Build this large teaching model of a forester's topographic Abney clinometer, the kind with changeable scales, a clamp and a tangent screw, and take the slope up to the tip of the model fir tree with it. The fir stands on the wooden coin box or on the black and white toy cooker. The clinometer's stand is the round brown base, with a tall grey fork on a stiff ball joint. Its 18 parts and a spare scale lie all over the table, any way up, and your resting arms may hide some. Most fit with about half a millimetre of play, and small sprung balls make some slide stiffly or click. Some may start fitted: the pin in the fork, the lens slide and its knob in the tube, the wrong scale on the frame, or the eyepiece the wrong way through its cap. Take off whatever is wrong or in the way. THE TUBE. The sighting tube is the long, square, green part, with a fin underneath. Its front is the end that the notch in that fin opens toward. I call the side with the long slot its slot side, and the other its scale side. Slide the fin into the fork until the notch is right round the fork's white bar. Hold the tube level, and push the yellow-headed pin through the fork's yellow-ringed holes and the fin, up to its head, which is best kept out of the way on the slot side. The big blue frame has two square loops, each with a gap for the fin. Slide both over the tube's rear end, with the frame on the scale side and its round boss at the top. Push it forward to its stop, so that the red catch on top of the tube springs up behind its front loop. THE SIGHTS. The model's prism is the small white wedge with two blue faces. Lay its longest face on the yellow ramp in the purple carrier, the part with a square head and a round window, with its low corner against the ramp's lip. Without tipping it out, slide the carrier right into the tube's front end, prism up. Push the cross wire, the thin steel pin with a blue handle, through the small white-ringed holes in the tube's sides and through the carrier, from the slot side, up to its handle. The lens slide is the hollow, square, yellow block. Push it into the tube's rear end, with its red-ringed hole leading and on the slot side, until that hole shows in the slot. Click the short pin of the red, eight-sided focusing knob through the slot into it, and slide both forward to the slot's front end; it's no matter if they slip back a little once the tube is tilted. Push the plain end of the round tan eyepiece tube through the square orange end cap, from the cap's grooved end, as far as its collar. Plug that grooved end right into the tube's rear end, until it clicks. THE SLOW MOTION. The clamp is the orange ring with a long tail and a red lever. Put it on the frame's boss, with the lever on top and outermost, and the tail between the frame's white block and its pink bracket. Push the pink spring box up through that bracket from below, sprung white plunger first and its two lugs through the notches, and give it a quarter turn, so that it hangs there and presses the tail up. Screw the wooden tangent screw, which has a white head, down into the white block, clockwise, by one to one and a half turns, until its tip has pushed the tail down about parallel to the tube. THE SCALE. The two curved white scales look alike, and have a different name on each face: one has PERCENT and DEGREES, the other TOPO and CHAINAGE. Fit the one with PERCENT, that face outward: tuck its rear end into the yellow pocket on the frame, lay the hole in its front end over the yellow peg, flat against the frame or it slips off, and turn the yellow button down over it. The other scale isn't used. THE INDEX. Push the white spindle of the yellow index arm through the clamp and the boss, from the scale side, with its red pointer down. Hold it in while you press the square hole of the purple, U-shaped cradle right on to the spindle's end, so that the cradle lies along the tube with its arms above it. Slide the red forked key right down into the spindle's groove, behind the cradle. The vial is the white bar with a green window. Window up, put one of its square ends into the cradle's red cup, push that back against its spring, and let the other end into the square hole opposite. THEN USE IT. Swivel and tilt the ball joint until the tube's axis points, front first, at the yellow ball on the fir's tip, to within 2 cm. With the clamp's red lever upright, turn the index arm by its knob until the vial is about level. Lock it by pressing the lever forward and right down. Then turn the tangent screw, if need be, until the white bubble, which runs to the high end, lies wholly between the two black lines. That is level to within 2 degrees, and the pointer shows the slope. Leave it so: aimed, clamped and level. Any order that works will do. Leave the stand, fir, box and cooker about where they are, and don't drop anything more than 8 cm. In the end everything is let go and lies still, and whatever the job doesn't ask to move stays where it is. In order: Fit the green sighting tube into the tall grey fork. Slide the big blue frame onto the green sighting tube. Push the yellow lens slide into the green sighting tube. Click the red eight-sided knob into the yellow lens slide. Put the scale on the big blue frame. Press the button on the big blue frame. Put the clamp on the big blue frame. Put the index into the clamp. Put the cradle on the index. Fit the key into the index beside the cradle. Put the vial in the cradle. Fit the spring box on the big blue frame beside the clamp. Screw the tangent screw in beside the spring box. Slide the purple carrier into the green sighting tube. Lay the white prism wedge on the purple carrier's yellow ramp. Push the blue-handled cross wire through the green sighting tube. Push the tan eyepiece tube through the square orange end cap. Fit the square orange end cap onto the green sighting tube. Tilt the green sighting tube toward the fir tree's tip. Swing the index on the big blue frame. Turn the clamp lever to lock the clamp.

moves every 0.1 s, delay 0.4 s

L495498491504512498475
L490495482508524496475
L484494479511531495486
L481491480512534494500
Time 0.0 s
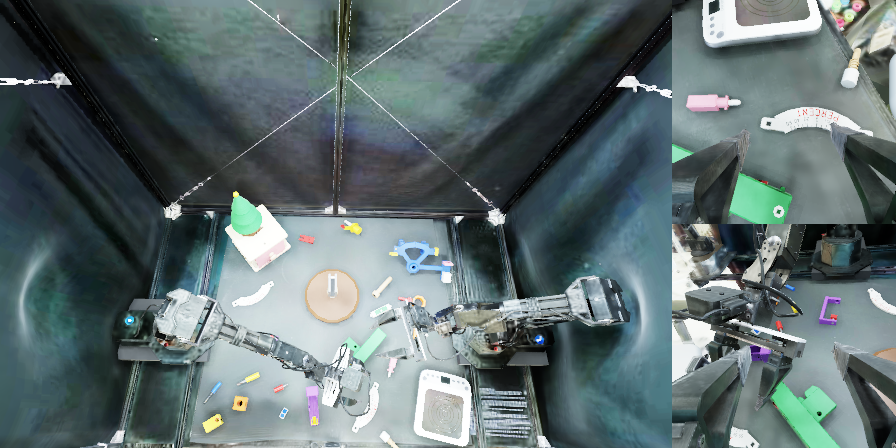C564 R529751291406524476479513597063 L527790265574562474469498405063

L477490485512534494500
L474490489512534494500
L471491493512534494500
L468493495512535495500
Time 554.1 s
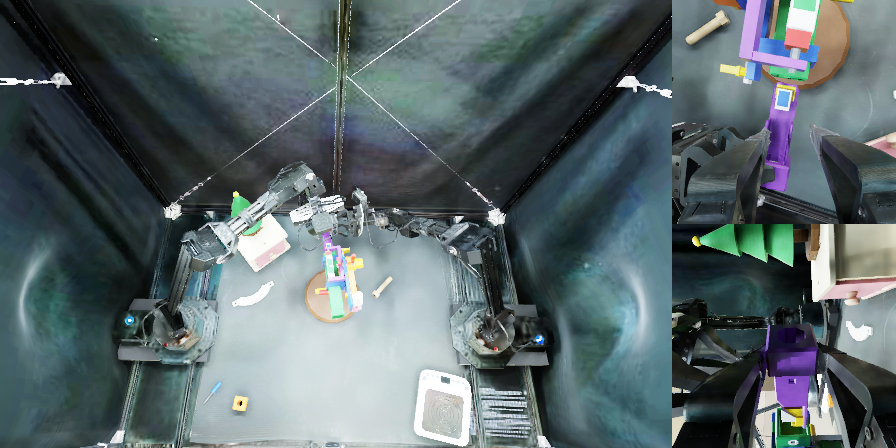C564 R496771380401499486499600498036 L497761369520590462407506465030

R501498496
R501499495
R500500492
R500500491
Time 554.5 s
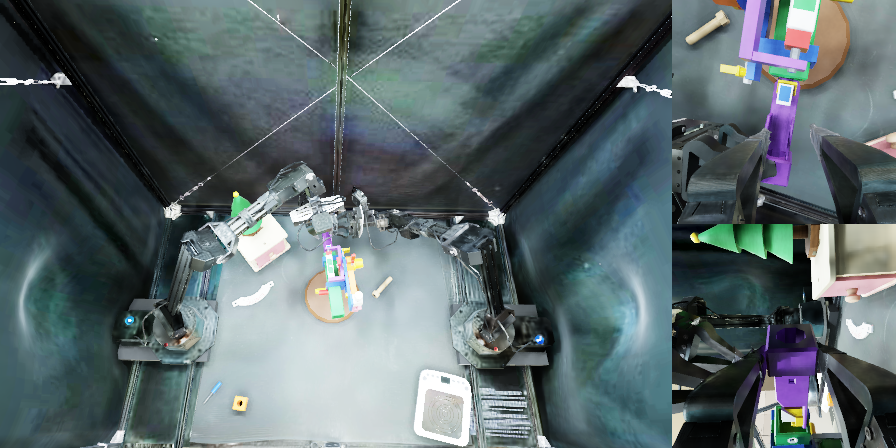C564 R496771379401499486499600498036 L497761369520590462407506465030

R501500490
R501501488
R499501489
R500500491
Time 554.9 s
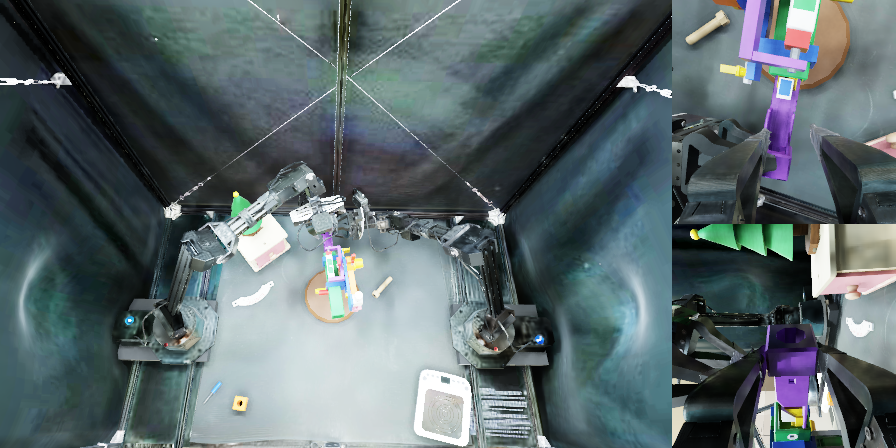C564 R496771378401499487499600498036 L497761369520590462407506465030

R501500491
R500500493
R500501495
R500501497
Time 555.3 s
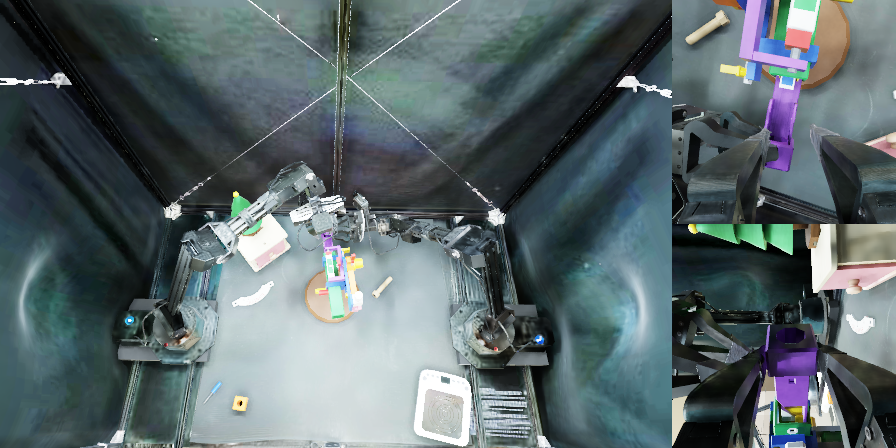C564 R497771375401499486499600498036 L497761369520590462407506465030

R500500497
R500501497
R500501497
hold
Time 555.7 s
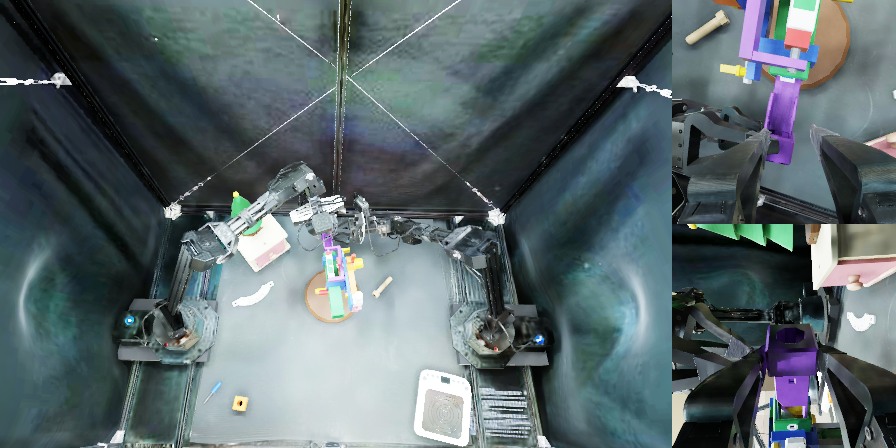C564 R497771374401499486499600498036 L497761369520590462407506465030

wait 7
R500499499
R500499498500499500490
R500499498
R501500494
R501500489
R502499486
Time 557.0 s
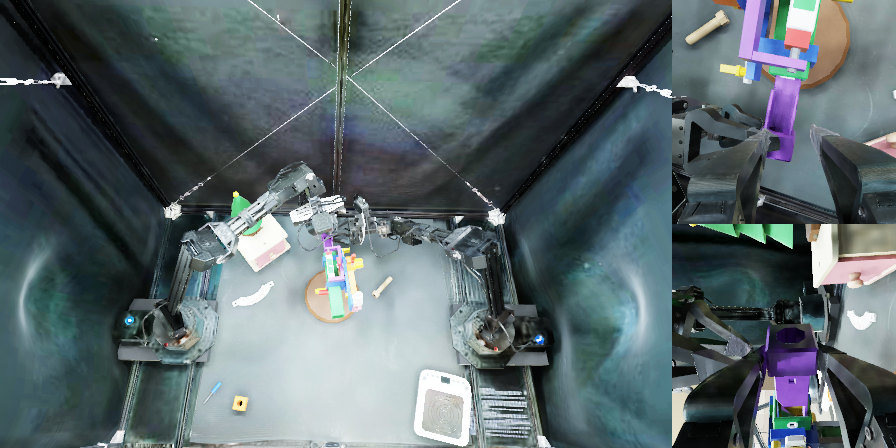C564 R497771373401499486499600498036 L497761369520590462407506465030

R502500486
R502500486
R503500487
R502500487
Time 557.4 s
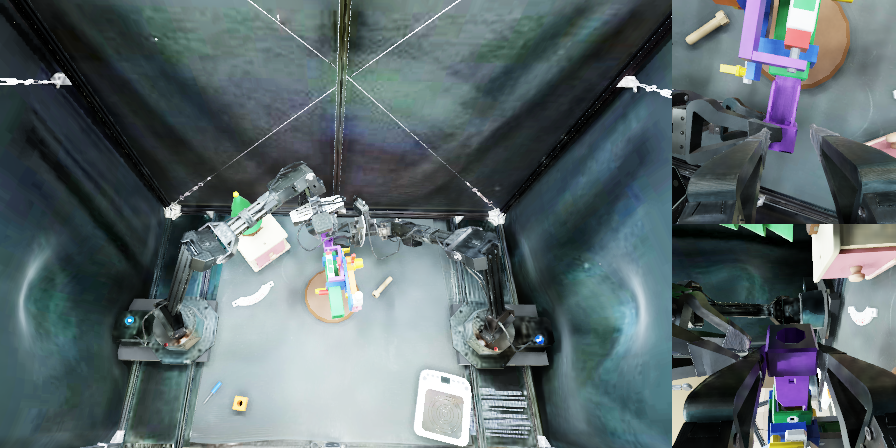C564 R497770370401499485499600498036 L497761369520590462407506465030

R502500487
R502500490
R501501495
R501500495
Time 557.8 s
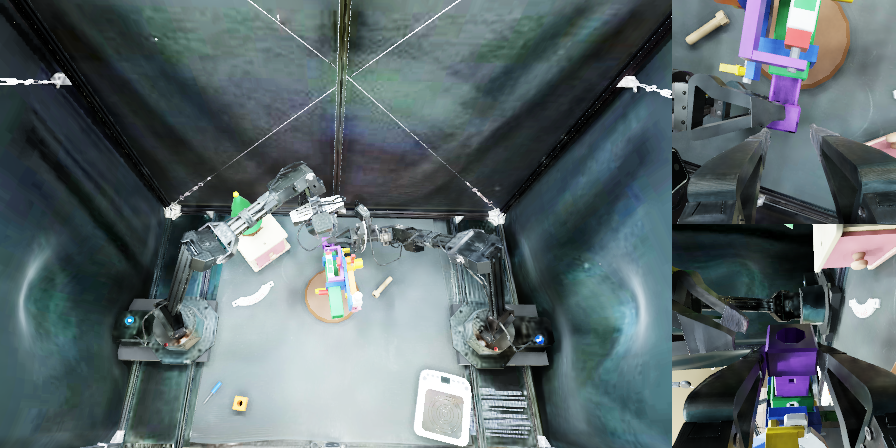C564 R498770365401499485499600498036 L497761369520590462407506465030

R501500494
R502501492
R501500494
R501500498
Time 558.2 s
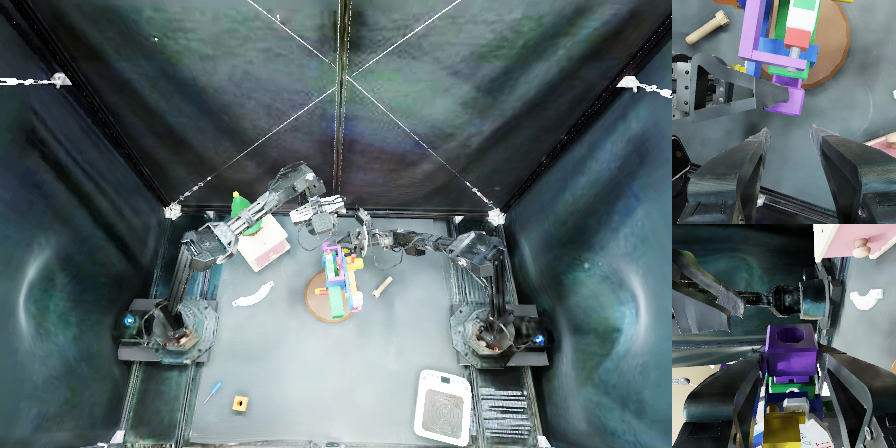C564 R498770362401499485499600498036 L497761369520590462407506465030

hold
R500500498
R500500498
hold
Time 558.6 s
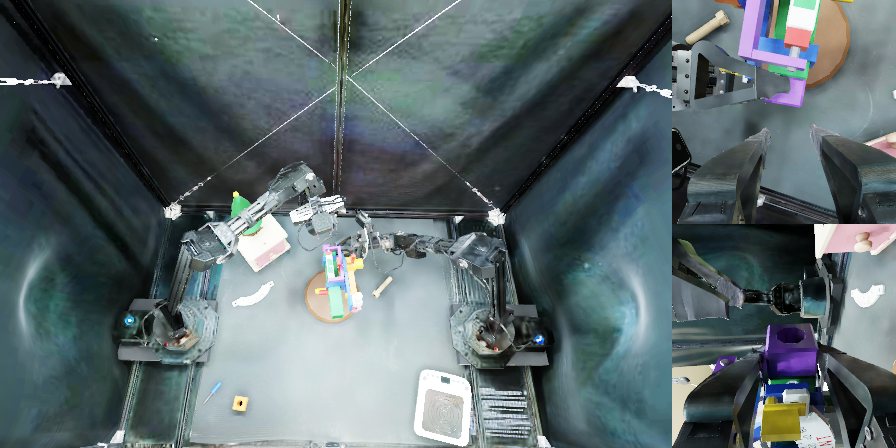C564 R499770360401499485499600498036 L497761369520590462407506465030

R501500498
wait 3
L490494495499499501500
L479488489498498502500
L470482484498498502500
L466482482498497503500
L466485482498497503500
L472492475498499504500
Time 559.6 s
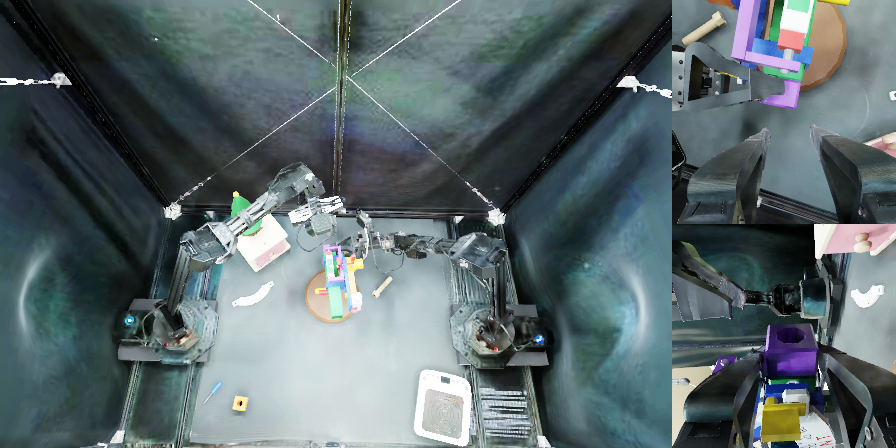C564 R499770360401499486499600498036 L494760367519590461407505465030

L478498468499500504500
L485502466499501504500
L496507462500504504500
L504513460501505505500
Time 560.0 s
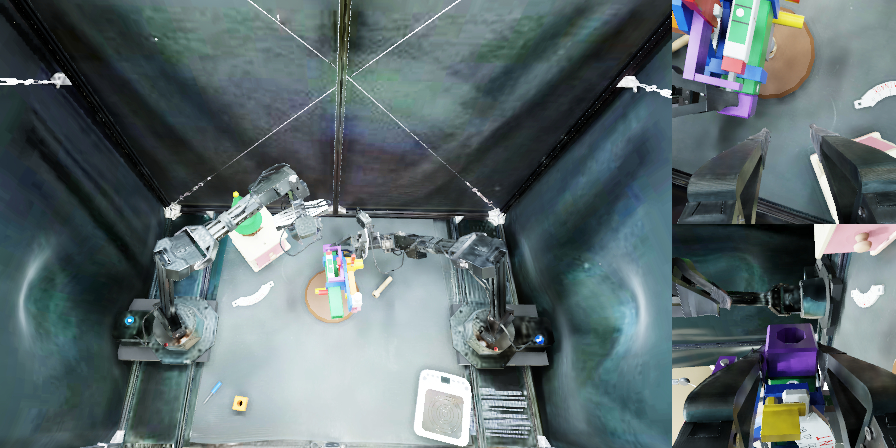C564 R499770360401499486499600498036 L483754360518590459407501463030

L508516458502506505500
L506512471502505503500
L504512472502505503500
L502513468503505503500
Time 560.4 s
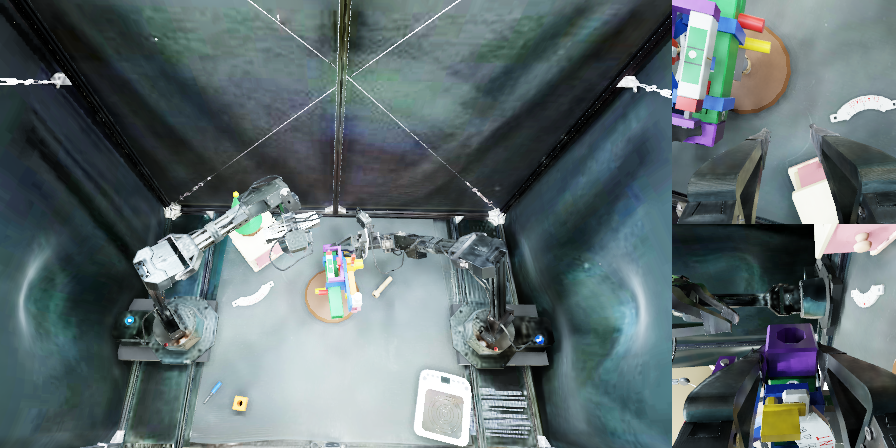C564 R499770360401499485499600498036 L479755348513590459406498465030

L502516461503506504500
L503513469502505503500
L500513471502505503500
L497515469503505503500
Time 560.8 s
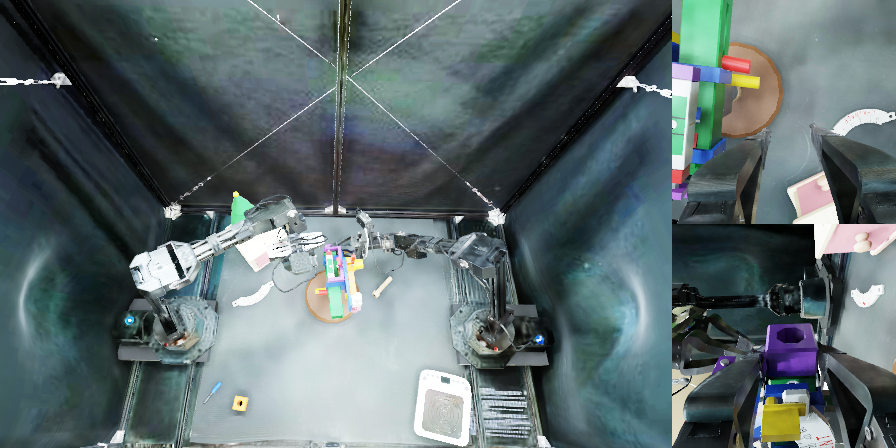C564 R499770360401499485499600498036 L481758337508592461404496471030

L497517462504506503500
L499514470503505503500
L496514471503505503500
L492516470503506503500
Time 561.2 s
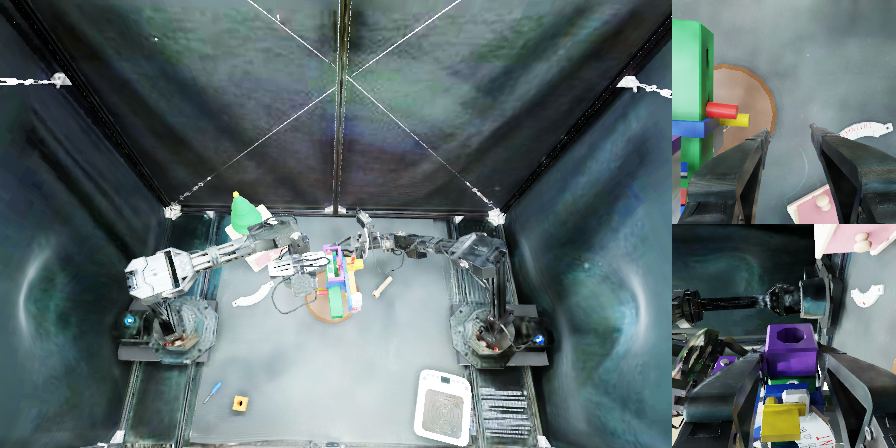C564 R499770360401499485499600498036 L481762326503593464403494477030

L491517463504507503500
L494514471503506502500
L491515473503506502500
L488516472504506502500
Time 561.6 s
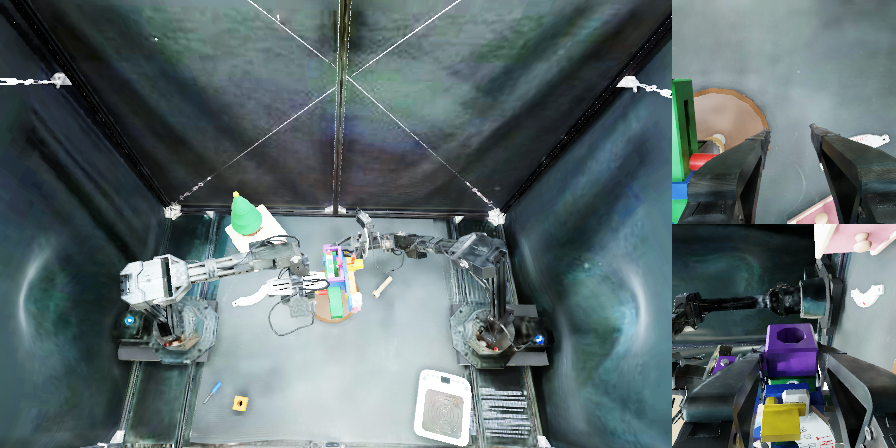C564 R499770360401499485499600498036 L479766315499594467402493483030

L485519466505508502500
L489515473503506502500
L487515475503506502500
L483518475504507502500
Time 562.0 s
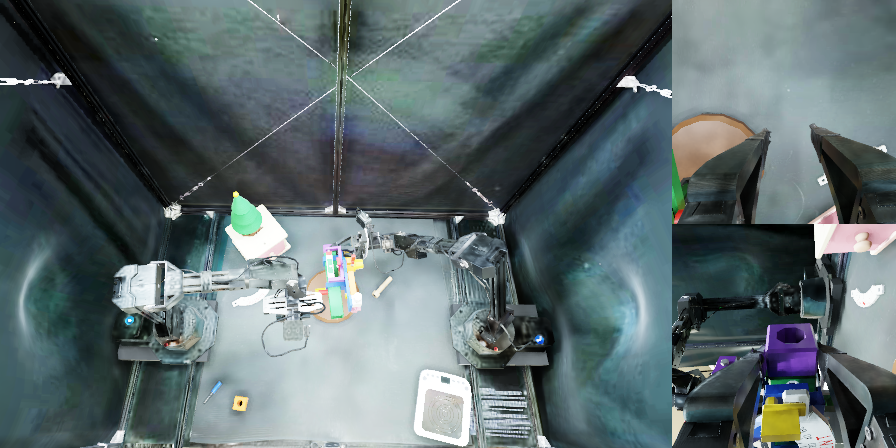C564 R499770360401499485499600498036 L476770304496596471401492490030

L479520468505509502500
L485515475504507501500
L483516478504507501500
L479518478505507501500
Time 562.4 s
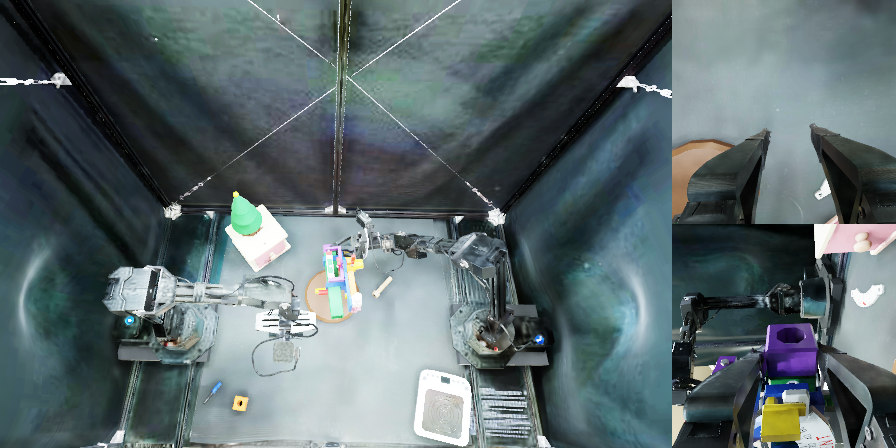C564 R499770360401499485499600498036 L471774295493597475400492498030

L474521473506509501500
L482516480504508500500
L480517482504508500500
L475519483505508500500
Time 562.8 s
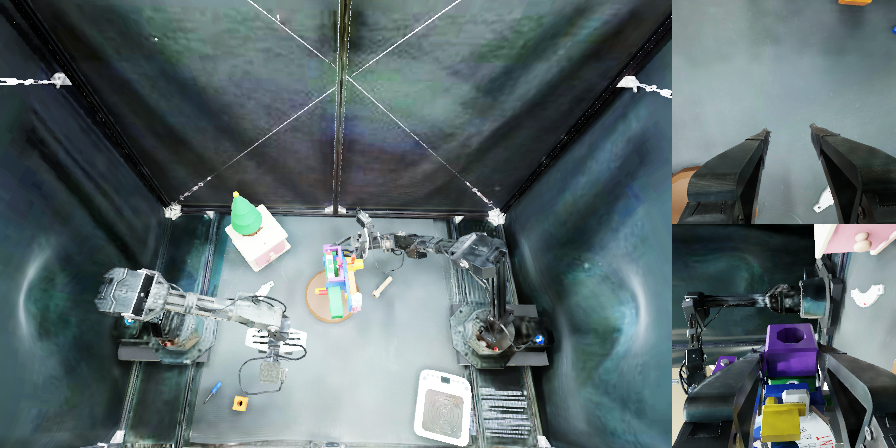C564 R499770360401499485499600498036 L464778286491598480400493507030

L470521478506511500500
L477517483504508501500
L476518487504508500500
L472520489505509499500
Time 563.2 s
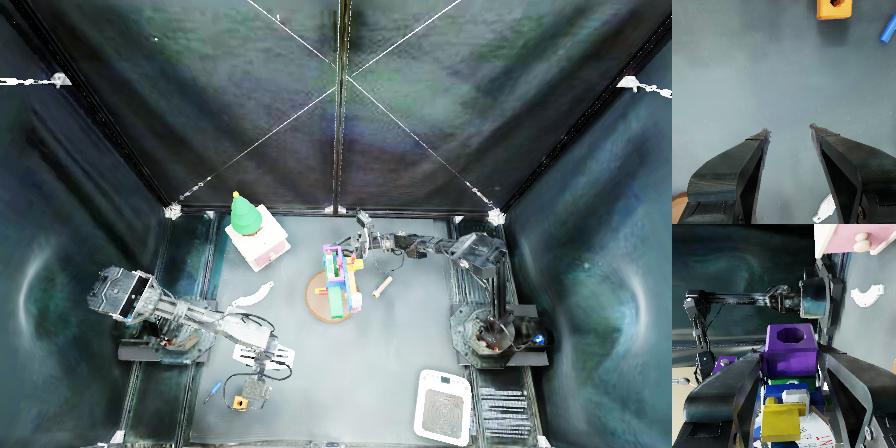C564 R499770360401499485499600498036 L456782278491599486401494516030

L467522485505512498500
L475517489504509500500
L474518493504509500500
L470521495505510499500
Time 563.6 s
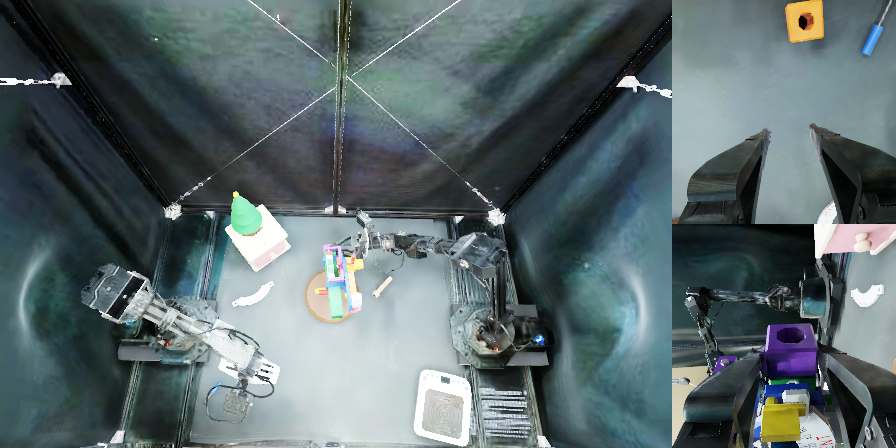C564 R499770360401499485499600498036 L447787273492599490404495526030

L466522493505513498500
L476517495504510499500
L479516499503508499500
L480516502503507499500
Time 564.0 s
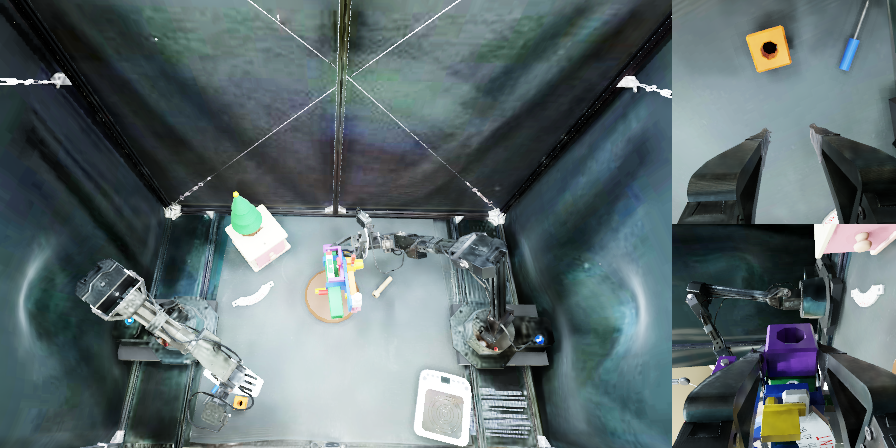C564 R499770360401499485499600498036 L437792269494600494407497537030

L479516501504508499500
L481515501504508500500
L487512502503505500500
L490510502503504500500
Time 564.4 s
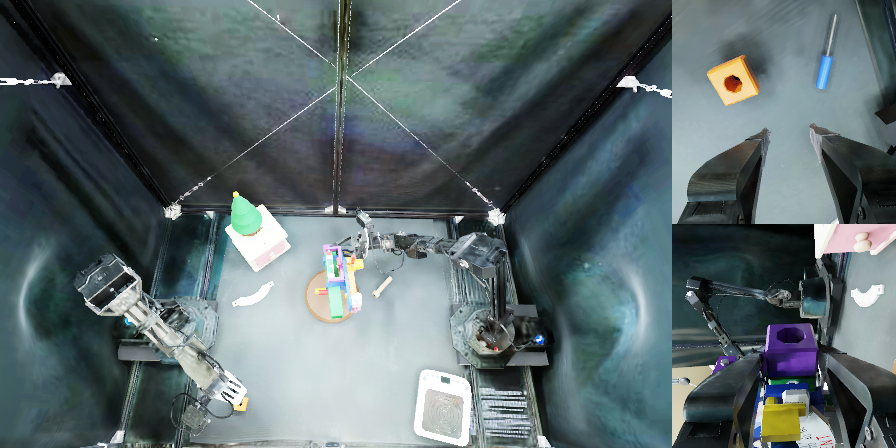C564 R499770360401499485499600498036 L429796267497600496412499548030

L491510503503504500500
L490510503503504501500
L490510503503504500500
L491510503503504500500
